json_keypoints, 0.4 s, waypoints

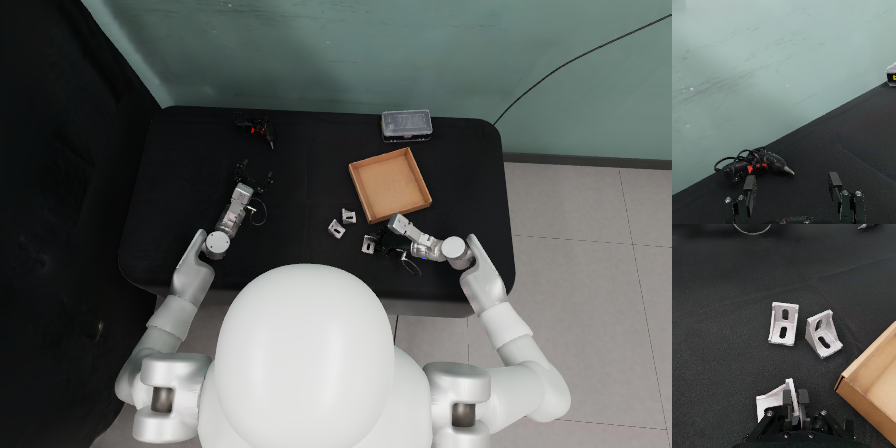R 417 -124 40, 31 81 -50, 94 -35 1, 7. L 585 223 117, 95 -30 -8, -31 -89 -32, 70. Camera 38 -37 1153, 35 2 -94, 4 -100 -1
{"right": {"points": [380.5, -221.1, 100.5, 404.9, -119.5, 40.0, 430.0, -129.0, 40.3]}, "left": {"points": [470.7, 258.8, 126.8, 570.9, 182.9, 102.3, 598.6, 263.2, 131.4]}}

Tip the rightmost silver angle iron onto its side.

{"right": {"points": [380.5, -219.9, 118.0, 408.1, -119.4, 57.6, 426.8, -126.4, 57.8]}}
